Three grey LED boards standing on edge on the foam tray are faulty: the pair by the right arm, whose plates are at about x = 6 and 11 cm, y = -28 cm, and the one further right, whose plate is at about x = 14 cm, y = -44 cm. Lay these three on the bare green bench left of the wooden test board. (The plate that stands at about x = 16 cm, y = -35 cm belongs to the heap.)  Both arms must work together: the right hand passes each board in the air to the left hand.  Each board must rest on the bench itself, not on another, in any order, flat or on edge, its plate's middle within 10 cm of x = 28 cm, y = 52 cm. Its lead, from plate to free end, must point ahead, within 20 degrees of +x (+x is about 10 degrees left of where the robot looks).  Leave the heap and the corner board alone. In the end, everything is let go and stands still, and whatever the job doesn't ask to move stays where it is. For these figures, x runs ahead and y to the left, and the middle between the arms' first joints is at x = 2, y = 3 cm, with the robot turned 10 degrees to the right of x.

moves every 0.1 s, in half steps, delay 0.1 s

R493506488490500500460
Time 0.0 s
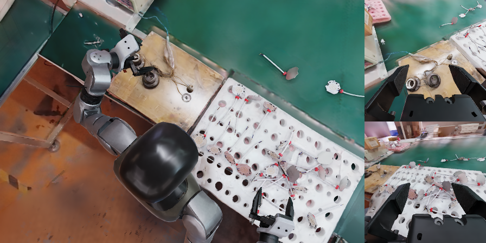C580 R564707238529529591594508468083e509709195 L472709342571561536546499411082e427705296

R484514477477500500460
R470524455458498498467
R463528443445498498486
R458530434436496497500e453424453
R460530433436496497500e449420458
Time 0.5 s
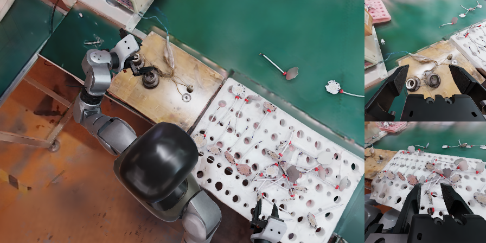C580 R558712230527551581595502467037e503702190 L472709342571561536546499411082e427705296

R461528434436496497500
R460528437438496495500
R463528437441498496500
R469526441446498496500
R477520455459498497500e469450499
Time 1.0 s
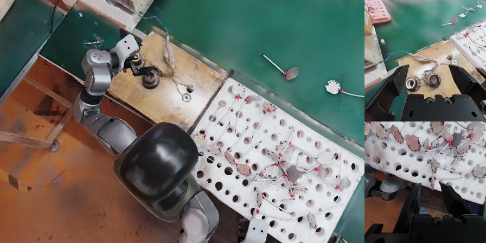C580 R548719216525583550595487473037e493688184 L472709342571561536546499411082e427705296

R482516464468498498500e476454499
R491508479483500498500
R499502488493500498500
R501500492
R501500492
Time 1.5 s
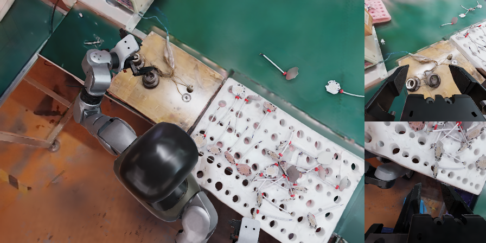C580 R545721211525589537596482478037e490682184 L472709342571561536546499411082e427705296

R500500490
R500500490
R501500492
R501500494
hold
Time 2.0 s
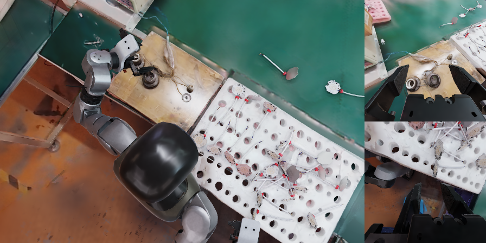C580 R545722211526590536596482477037e490682184 L472709342571561536546499411082e427705296

hold
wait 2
R518512506499506506500
R536524513499510511500
R540536519500512513500
R530538515500512513500
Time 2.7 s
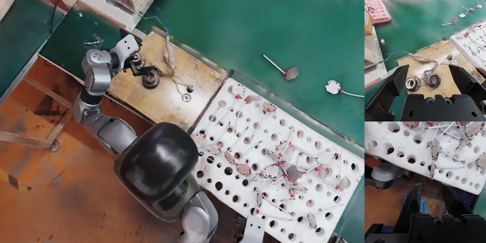C580 R550724212524591535595484475037e496682182 L472709342571561536546499411082e427705296

R521536511500510510500
R517530509499508508500
R512526509499504506500
R506522508
R505518509
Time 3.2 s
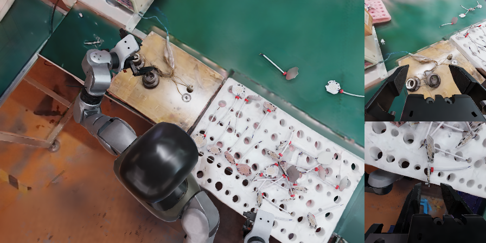C580 R554730214521592533595490469037e505686181 L472709342571561536546499411082e427705296

R505514509
R505512509
R505512509e509496498
R505512509e509496498
R501508512
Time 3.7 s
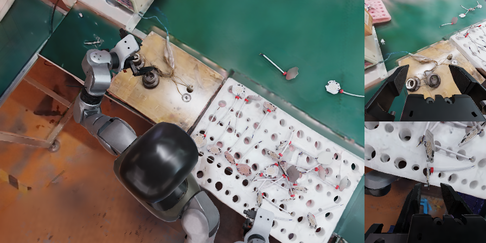C580 R555733214521593532594489469037e506687181 L472709342571561536546499411082e427705296

R500506510
R500502510
R499500508
R499498508
R500498510
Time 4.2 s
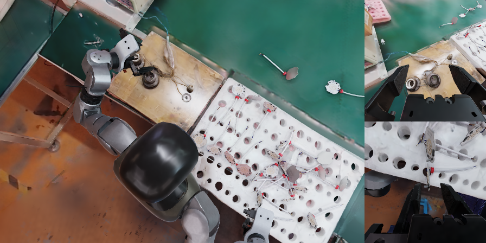C580 R555735214521593531594490469037e507686181 L472709342571561536546499411082e427705296

R501498507
R499500506
hold
hold
R500500500500500500464
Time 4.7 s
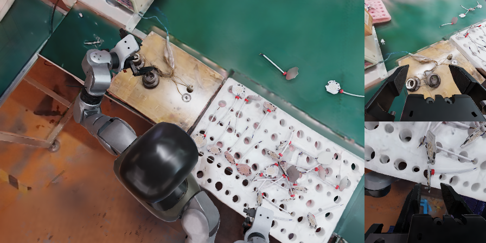C580 R555734215520592532595490469037e507686181 L472709342571561536546499411082e427705296

R500500500500500500464
R500500500500500500478
hold
hold
hold
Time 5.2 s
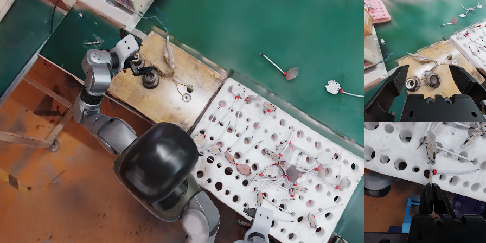C580 R555734215520592532595490469002e507686181 L472709342571561536546499411082e427705296

hold
R498486494503500498499
R496474485506500498499
R498448484514500492499
R501428489519500488499
R508410504525502480499
